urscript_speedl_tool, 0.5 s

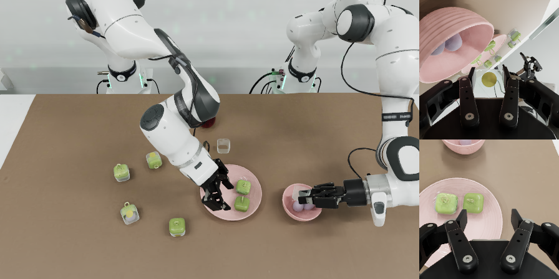R 73 771 360, 56 81 -18, -19 -9 -98, 68. L 290 775 366, -91 40 9, -34 -63 -70, 44. Camera 880, 2 81 59, 100 -2 0

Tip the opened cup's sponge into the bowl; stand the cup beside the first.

speedl(in_tool([-0.055, 0.033, -0.034, 0.12, -0.06, -0.11]), a=5) # right
rq_move(57) # right
speedl(in_tool([-0.073, -0.069, 0.071, -0.03, 0.02, -0.42]), a=5) # left
rq_move(197) # left
